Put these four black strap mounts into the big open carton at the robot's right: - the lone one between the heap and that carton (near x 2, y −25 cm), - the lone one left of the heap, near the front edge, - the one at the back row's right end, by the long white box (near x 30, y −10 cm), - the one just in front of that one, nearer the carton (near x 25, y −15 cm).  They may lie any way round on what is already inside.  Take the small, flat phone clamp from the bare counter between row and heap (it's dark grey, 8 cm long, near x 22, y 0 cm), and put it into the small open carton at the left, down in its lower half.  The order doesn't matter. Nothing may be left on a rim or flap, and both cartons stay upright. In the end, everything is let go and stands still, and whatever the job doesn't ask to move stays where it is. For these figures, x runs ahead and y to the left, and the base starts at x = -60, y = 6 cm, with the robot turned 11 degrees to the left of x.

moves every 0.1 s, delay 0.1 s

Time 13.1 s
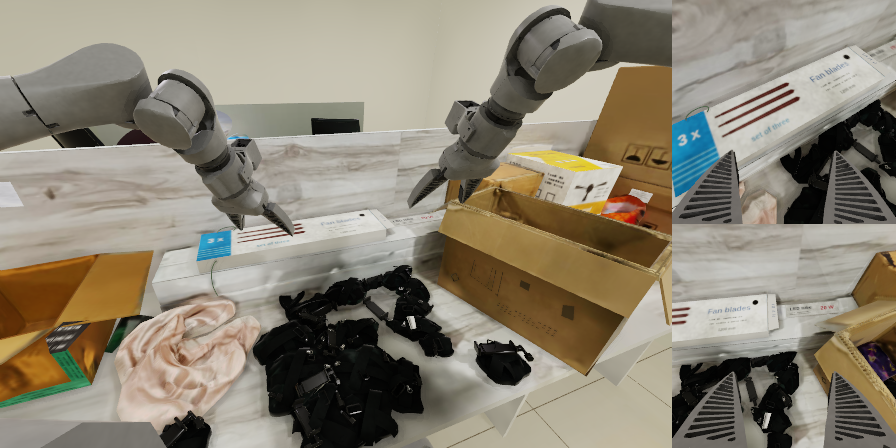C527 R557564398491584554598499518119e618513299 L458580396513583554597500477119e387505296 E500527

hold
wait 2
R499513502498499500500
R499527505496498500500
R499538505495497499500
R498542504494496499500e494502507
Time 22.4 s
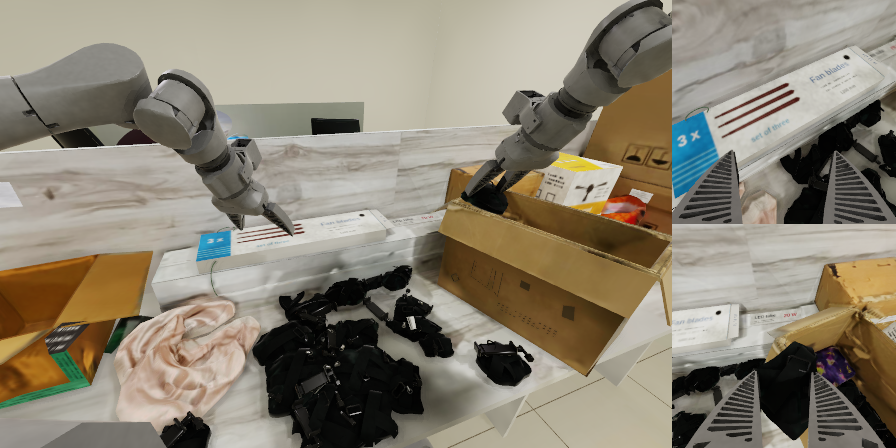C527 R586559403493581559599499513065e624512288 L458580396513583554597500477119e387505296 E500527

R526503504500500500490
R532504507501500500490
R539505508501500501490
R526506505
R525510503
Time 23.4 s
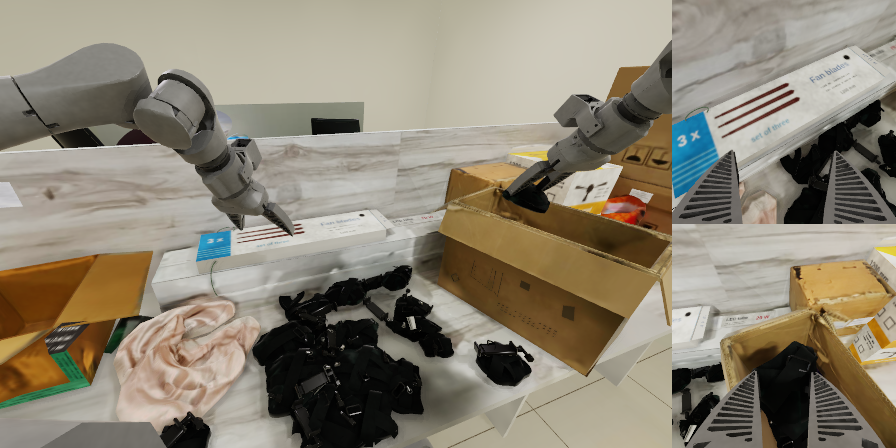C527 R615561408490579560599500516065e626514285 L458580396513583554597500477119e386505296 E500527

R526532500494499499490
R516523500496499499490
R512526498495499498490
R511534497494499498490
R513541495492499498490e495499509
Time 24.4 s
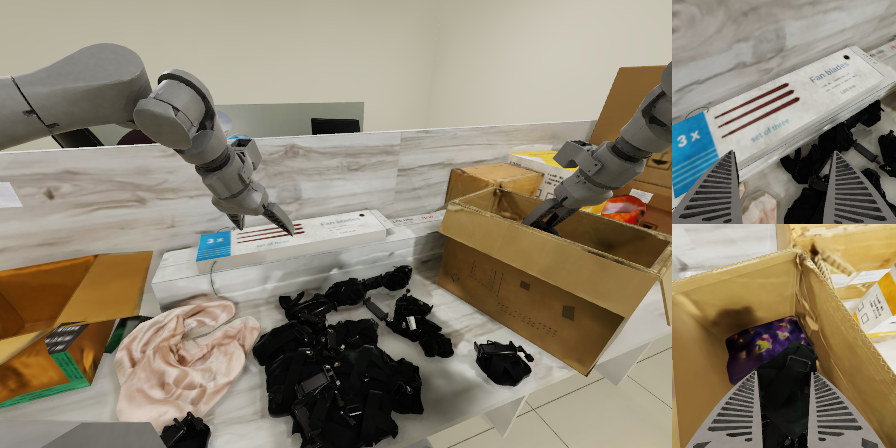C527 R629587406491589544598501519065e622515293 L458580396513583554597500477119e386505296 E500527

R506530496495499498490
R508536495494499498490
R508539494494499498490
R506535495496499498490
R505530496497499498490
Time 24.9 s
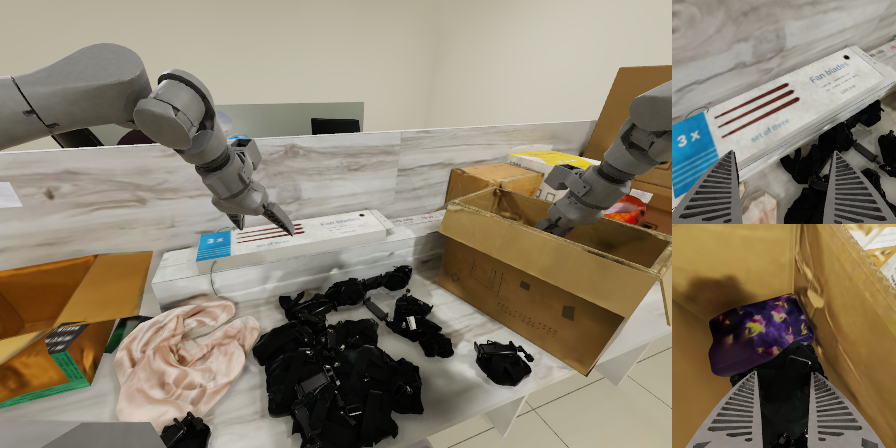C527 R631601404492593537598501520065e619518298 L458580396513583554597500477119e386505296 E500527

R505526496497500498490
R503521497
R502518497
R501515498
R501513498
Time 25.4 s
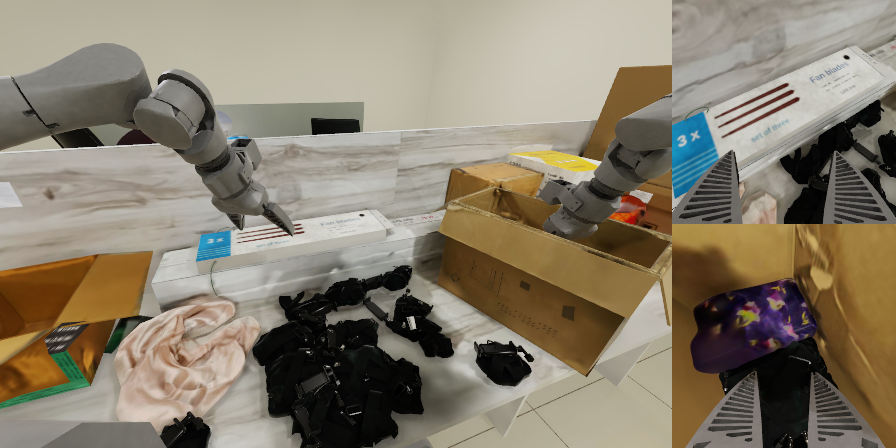C527 R632609403494594534598500520065e618522299 L458580396513583554597500477119e386505296 E500527

R501511498
R501511498
R501511499
R500510499
R500507499500499500536
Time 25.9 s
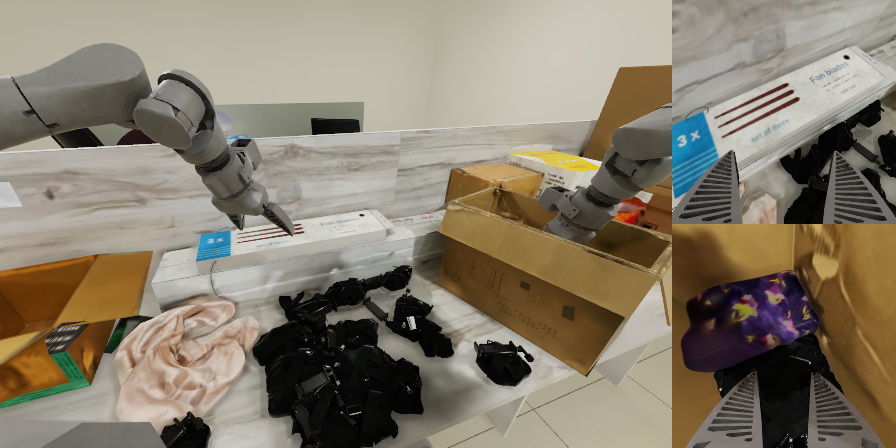C527 R632613403494594534598499520065e618523299 L458580396513583554597500477119e386505296 E500527

R500504500500499500536
R500503499499500500532
R501504498499500500508
R501504498
R501505497
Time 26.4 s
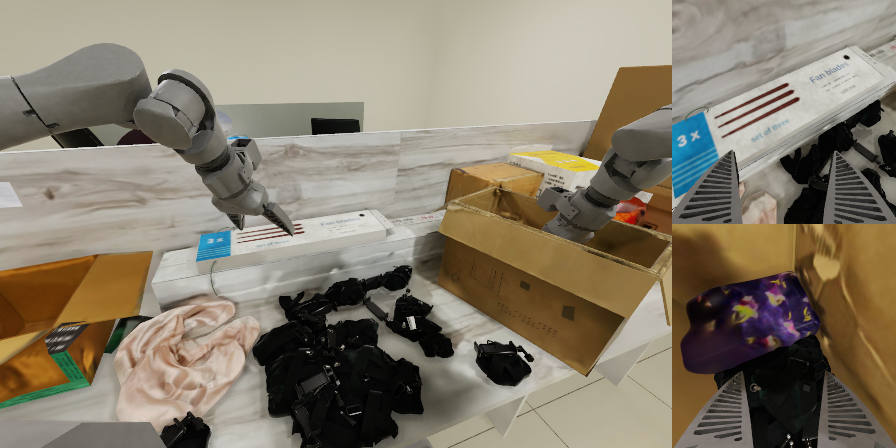C527 R632614403493594534598500520099e618523300 L458580396513583554597500477119e386505296 E500527

R502503499
R502502499
R502501500
hold
hold
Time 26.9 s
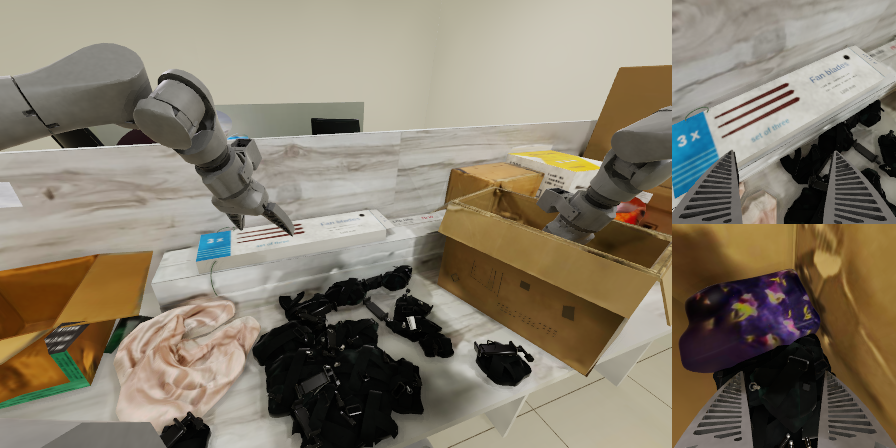C527 R632614403493594534598500520099e618524300 L458580396513583554597500477119e386505296 E500527

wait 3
R500487500
R499473500
R497453502503499500500
R494442504504498501500
R493437505507498502500
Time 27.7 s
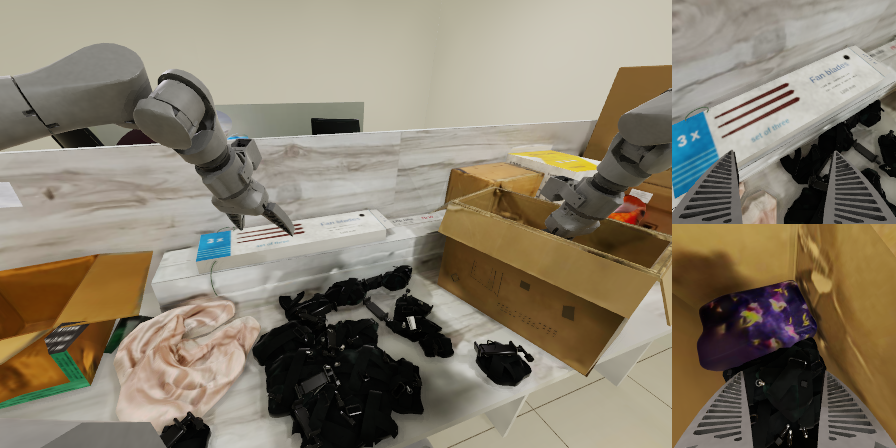C527 R632603403493594534598500521099e619519298 L458580396513583554597500477119e386505296 E500527

R490436506509497502500
R488436506511497503500
R484434507512496504500
R475441504511497503481
R465447502510498503481
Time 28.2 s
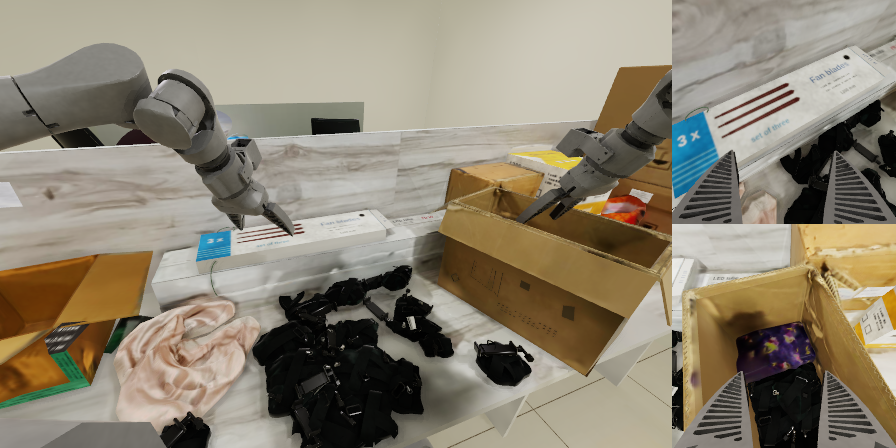C527 R625576405487587547596499527095e623511290 L458580396513583554597500477119e386505296 E500527

R461465498507500503490
R464479495504501502500
R465487493502501501500
R477491496
R477497496501501500500
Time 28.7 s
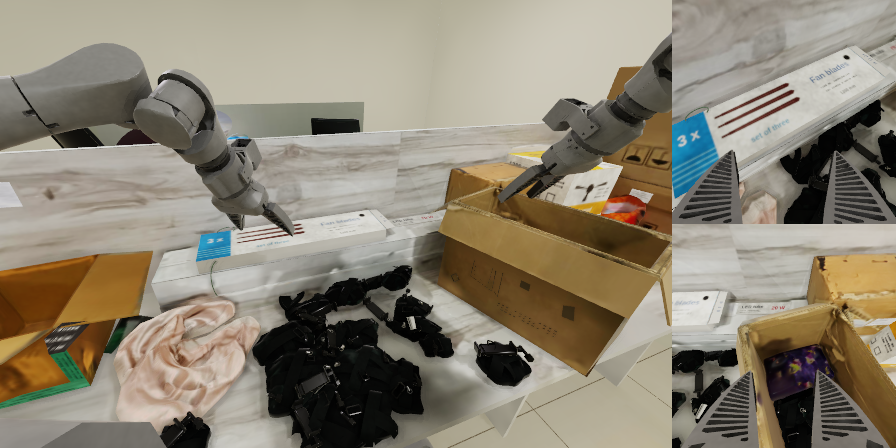C527 R608563405485582555596500527078e625510286 L458580396513583554597500477119e387505296 E500527

R469500494
R463501492500502500500
R476499496e500492496
R476499497e500491496
R468491498503501500500
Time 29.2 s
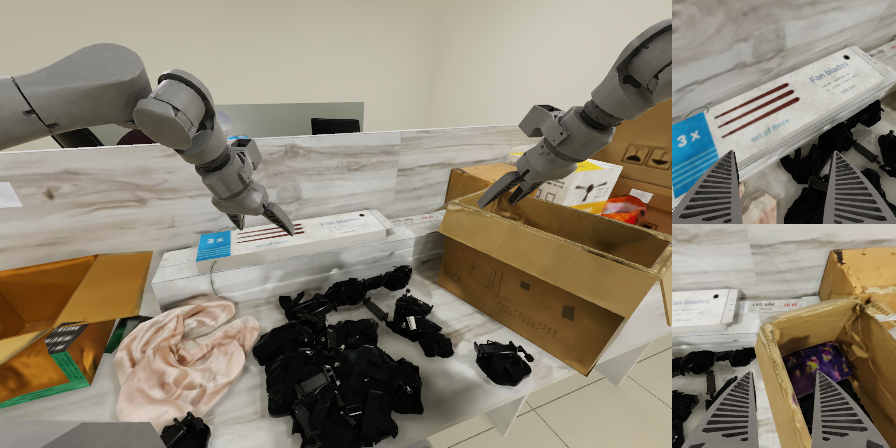C527 R595565402486583554597500524078e625509285 L458580396513583554597500477119e387505296 E500527

R461494496502502501500
R475498497
R475500498501502500500
R469505497500503500500
R462507496500503500500
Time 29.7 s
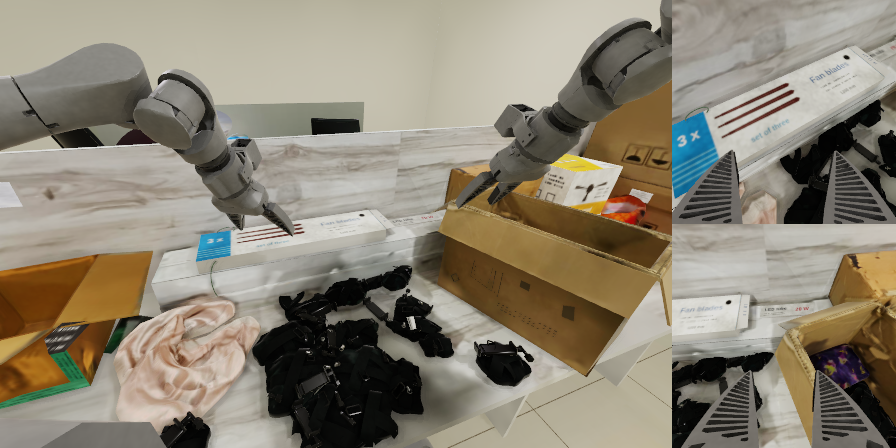C527 R580565401488582556598500520078e625507286 L458580396513583554597500477119e387505296 E500527

R475503498
R477509499500503500500
R473517500499506501500
R466522499499506501500
R478515499499503501500
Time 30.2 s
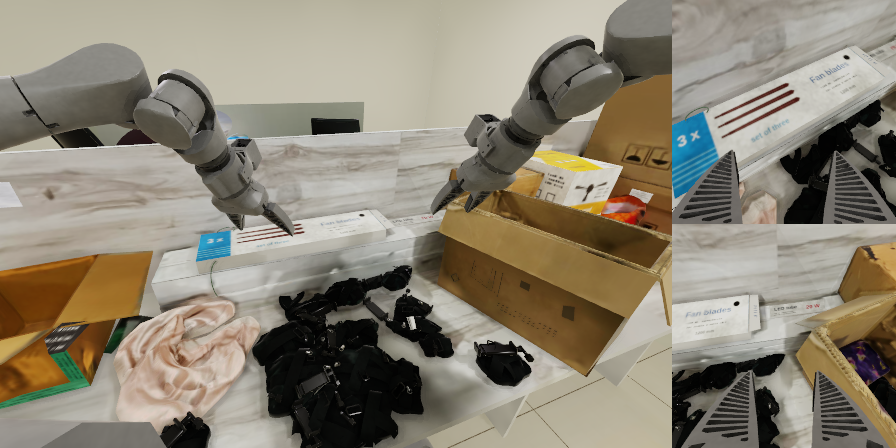C527 R567570401492582557599501513078e622506290 L458580396513583554597500477119e387505296 E500527

R481519500499504501500
R480525503499507501500e491495513
R476532503498508501500e487494517
R483516503499505501500
R486519504499506501500
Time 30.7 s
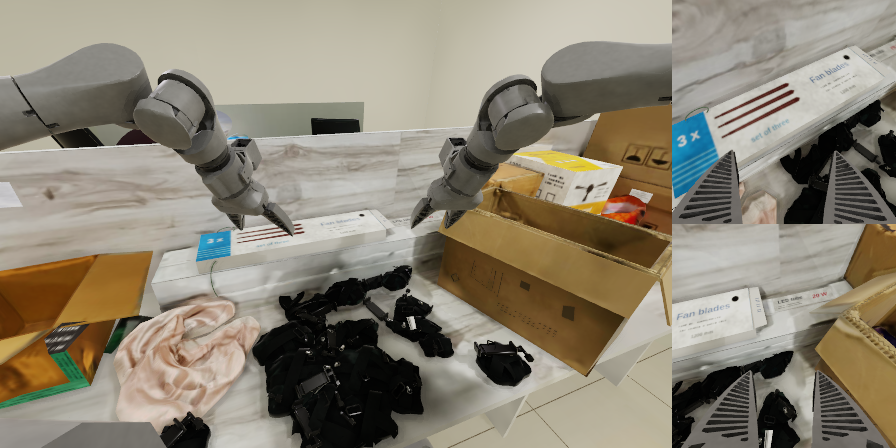C527 R557581404496582557600503503078e618505296 L458580396513583554597500477119e387505296 E500527

R488530505499508501500
R485537505498509502500
R489527501498506501500e487494512
R491526503499506501500e485492513
R487522509501507502500
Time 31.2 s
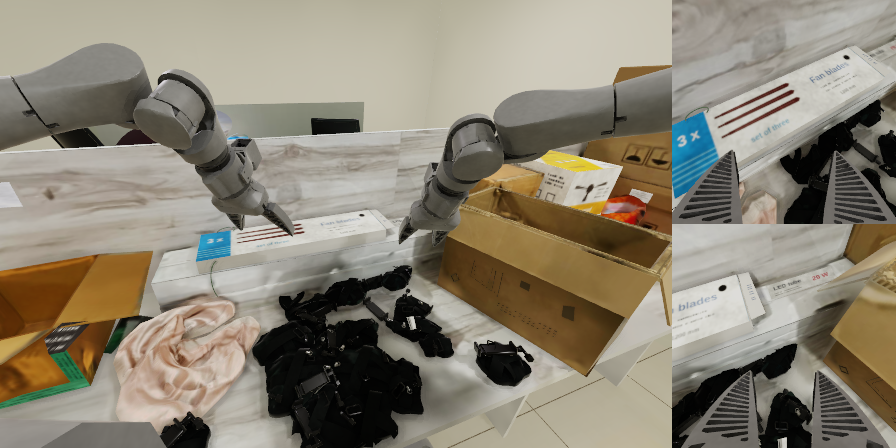C527 R552595405501583555600504491078e613507303 L458580396513583554597500477119e387505296 E500527

R484529510500509502500
R490525503498506501500
R489524502499506501500
R488529504500507501500e479504517
R485536503500508501500e474508520
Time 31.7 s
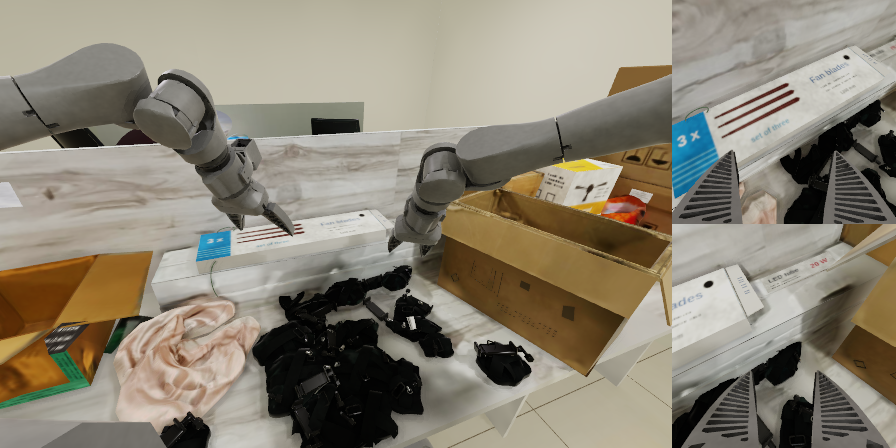C527 R547607410507583556597507478078e606510311 L458580396513583554597500477119e387505296 E500527

R489522502500505500500
R492524503500503500500
R495527505501503499500
R494528505501503499500
R495524503
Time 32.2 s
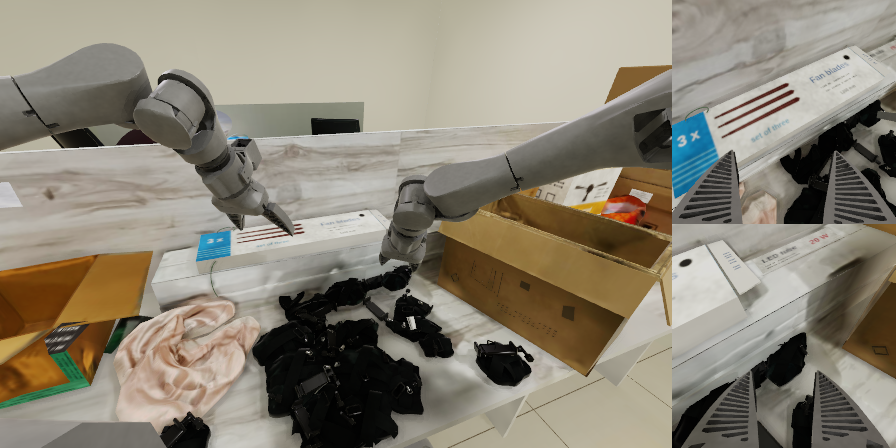C527 R544620413512582556595507470078e597515318 L458580396513583554597500477119e387505296 E500527

R497516502500502500500e489503506
R499511504e491500504
R499507506
R500506506
R501509502
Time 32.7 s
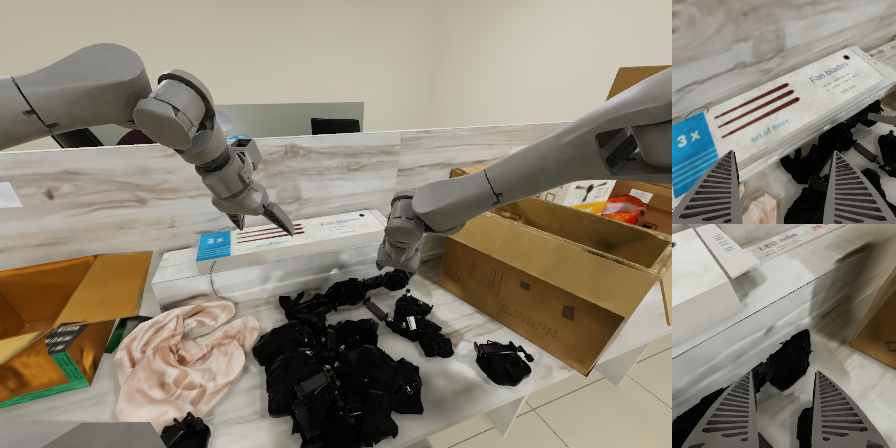C527 R543627416513581557595507468078e593518320 L458580396513583554597500477119e387505296 E500527

R501509501
R501508501
R501508501
R501508501
R500506500
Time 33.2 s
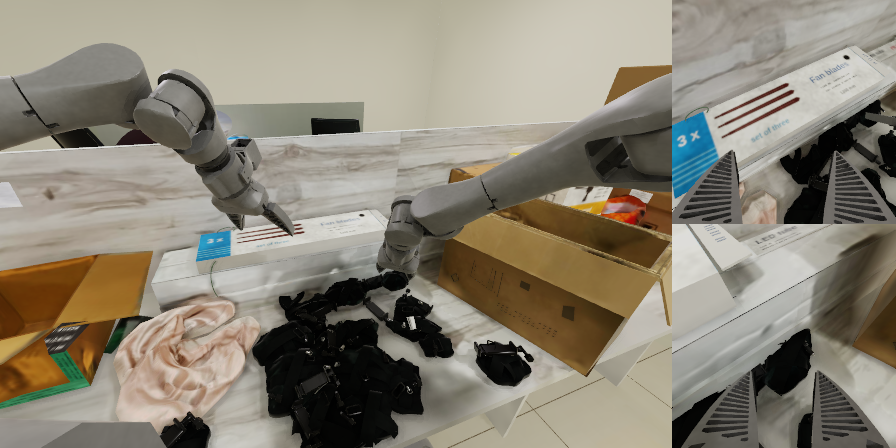C527 R544630418513581556594507468078e592520321 L458580396513583554597500477119e387505296 E500527

R500503499
hold
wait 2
R503509504
R507516509499501500500
R510522511
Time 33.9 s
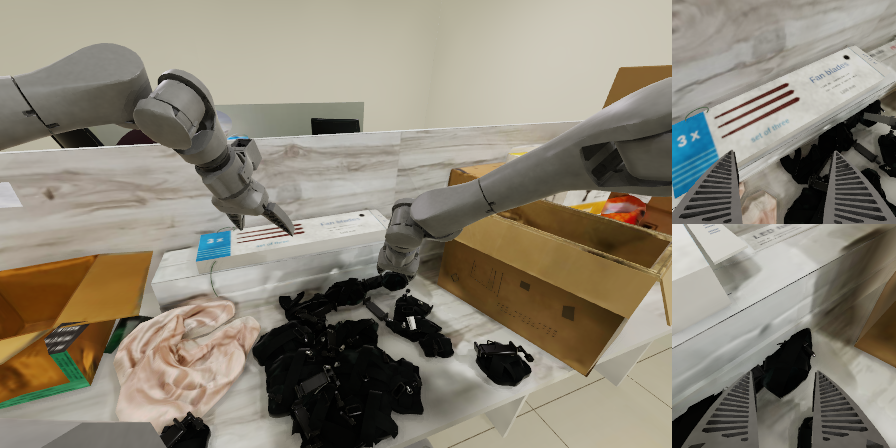C527 R544632418513582556595507468078e591521321 L458580396513583554597500477119e387505296 E500527

R509524511
R508524510
R507521509
R504513504500500500460
R501505500500500500460e501508499
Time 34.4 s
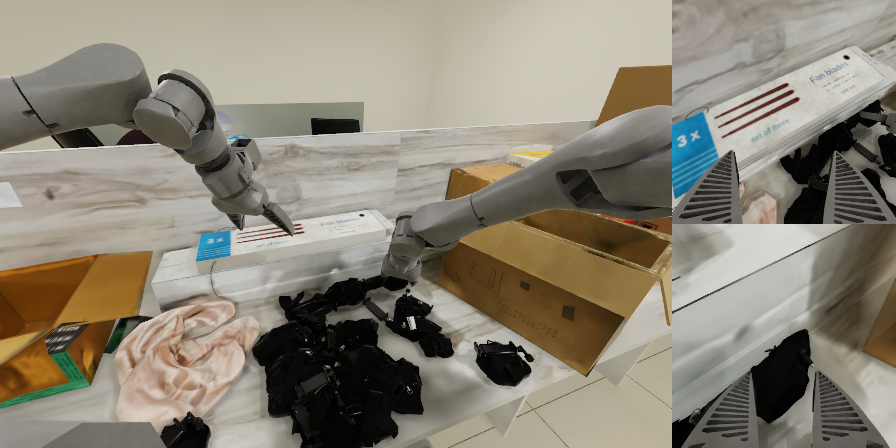C527 R549642424514582556594507467078e589529322 L458580396513583554597500477119e386505296 E500527

R500501500500500500460
R500501499500501500460
R499501498499501500460
R499501498499501500460
R499501498499500500460
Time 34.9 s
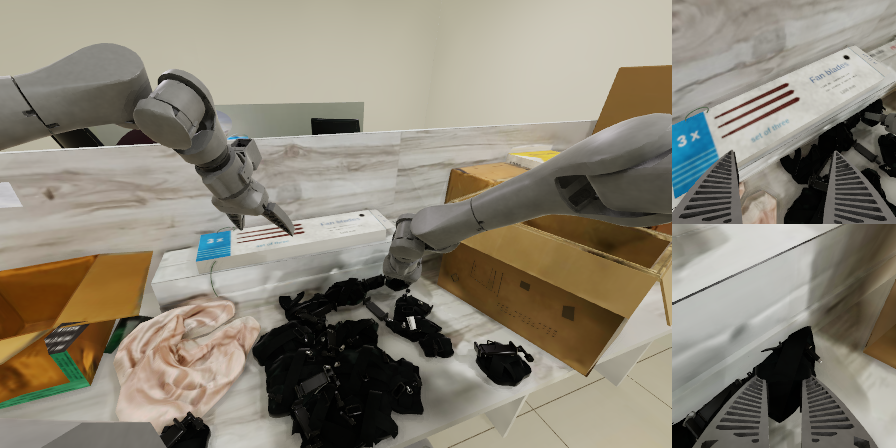C527 R550643425514582556594506467043e589530321 L458580396513583554597500477119e386505296 E500527

R498493493
R498485487
R499470484500500501460
R502459484501501501460
R503452486501501500460
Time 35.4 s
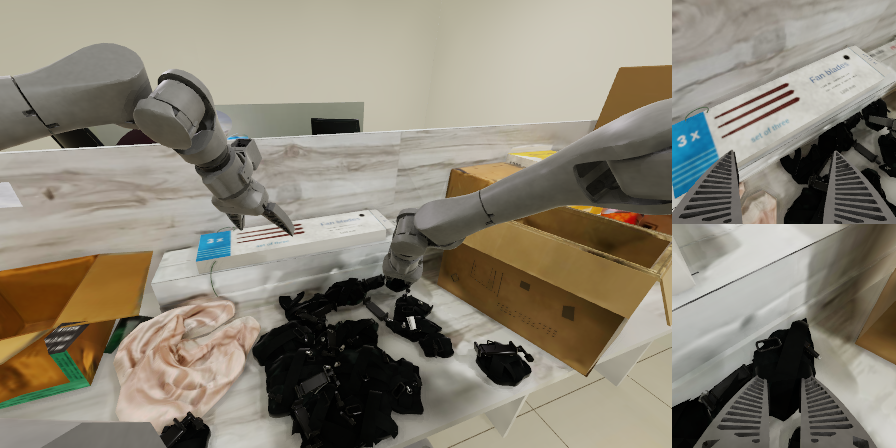C527 R548637419513583555595506468040e593525320 L458580396513583554597500477119e387505296 E500527

R502449487
R502452490
R501457492
R500472497
R499486501
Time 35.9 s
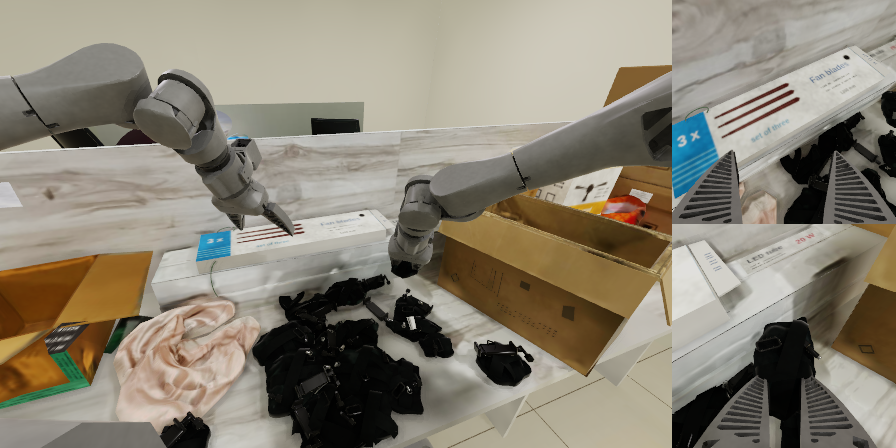C527 R549619412514583555594506467040e599514316 L458580396513583554597500477119e387505296 E500527

R499494501
R499496501
R499496501
R499497501
R499498501
